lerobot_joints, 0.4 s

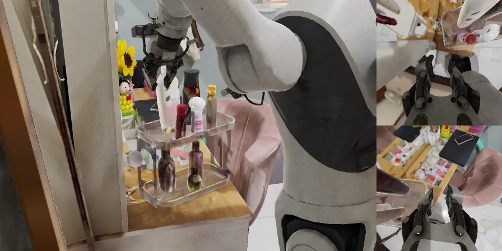R joints -89 -88 71 -136 -103 14 72, 426 -158 269, 84 1 -54, 2 -100 0, 32. L joints 97 51 -122 -129 -56 34 -42, 354 188 389, 35 0 -94, -27 -96 -10, 32. Camera -514 918 753, 66 -64 -39, -69 -72 0
{"right_j1.pos": -89.0, "right_j2.pos": -88.0, "right_j3.pos": 71.1, "right_j4.pos": -136.1, "right_j5.pos": -102.9, "right_j6.pos": 13.7, "right_j7.pos": 71.8, "right_grip.pos": 26, "left_j1.pos": 97.4, "left_j2.pos": 51.3, "left_j3.pos": -121.8, "left_j4.pos": -129.4, "left_j5.pos": -56.1, "left_j6.pos": 33.5, "left_j7.pos": -42.4, "left_grip.pos": 26}

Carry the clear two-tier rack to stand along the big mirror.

{"right_j1.pos": -89.6, "right_j2.pos": -90.4, "right_j3.pos": 69.9, "right_j4.pos": -136.1, "right_j5.pos": -105.7, "right_j6.pos": 13.2, "right_j7.pos": 71.8, "right_grip.pos": 26, "left_j1.pos": 106.0, "left_j2.pos": 52.6, "left_j3.pos": -124.1, "left_j4.pos": -130.1, "left_j5.pos": -59.9, "left_j6.pos": 41.1, "left_j7.pos": -27.7, "left_grip.pos": 26}
